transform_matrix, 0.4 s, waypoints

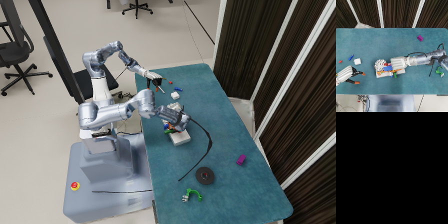R 422 -72 184, -3 -22 -97, -20 96 -21, 42, tips -23 94 112, -39 129 134, -34 77 77, -48 82 64, -65 80 58. L 313 197 208, -24 -79 -56, 65 -56 51, 65, tips -3 86 129, 11 139 149, 13 82 71, 32 78 72, 49 80 66. Camera 225 -829 1142, 12 65 -75, 98 -19 -1
right matrix: -0.980 -0.197 -0.032 0.422 -0.185 0.957 -0.225 -0.072 0.075 -0.214 -0.974 0.184; gripper: 0.042; thumb: -0.023 0.094 0.112; index: -0.039 0.129 0.134; middle: -0.034 0.077 0.077; ring: -0.048 0.082 0.064; little: -0.065 0.080 0.058
left matrix: 0.719 0.652 -0.242 0.313 0.239 -0.559 -0.794 0.197 -0.653 0.513 -0.557 0.208; gripper: 0.065; thumb: -0.003 0.086 0.129; index: 0.011 0.139 0.149; middle: 0.013 0.082 0.071; ring: 0.032 0.078 0.072; little: 0.049 0.080 0.066

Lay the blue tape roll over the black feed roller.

right matrix: -0.980 -0.197 -0.038 0.419 -0.185 0.961 -0.204 -0.061 0.077 -0.193 -0.978 0.181; gripper: 0.000; middle: -0.034 0.078 0.077
left matrix: 0.719 0.651 -0.242 0.313 0.239 -0.559 -0.794 0.197 -0.653 0.513 -0.557 0.208; gripper: 0.070; thumb: -0.003 0.087 0.129; index: 0.011 0.138 0.149
